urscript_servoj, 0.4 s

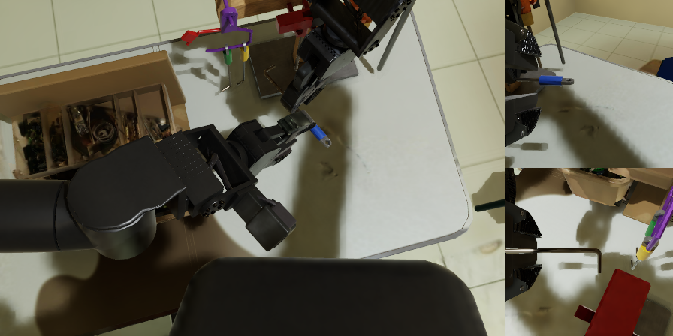R joints -124 -31 136 -90 -149 58 -8, 399 -112 159, -14 30 -94, 42 -84 -33, 6. L joints -92 43 -111 -142 -7 34 -26, 334 -94 180, 28 -69 -67, -31 59 -74, 29. Camera 156 24 780, 23 -5 -97, -23 -97 0
servoj([-2.1648, -0.5365, 2.3658, -1.5622, -2.6066, 1.0177, -0.1445]) # right
rq_move(238) # right
servoj([-1.6143, 0.7422, -1.9366, -2.4785, -0.1286, 0.6008, -0.4565]) # left
rq_move(166) # left

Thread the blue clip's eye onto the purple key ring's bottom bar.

servoj([-2.1898, -0.5022, 2.3939, -1.5723, -2.6689, 0.9859, -0.2336]) # right
rq_move(255) # right
servoj([-1.6149, 0.6728, -1.9520, -2.4827, -0.1567, 0.7282, -0.4824]) # left
rq_move(163) # left
